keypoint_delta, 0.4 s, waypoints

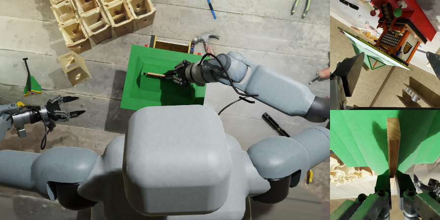R -1 1240 335, -69 71 11, -16 0 -99, 8. L -324 1330 247, 89 38 27, -44 51 74, 79. Camera 1544, 0 99 17, 100 0 0

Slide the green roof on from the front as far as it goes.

R502501513498500492501500508 L500500500498502503502498497
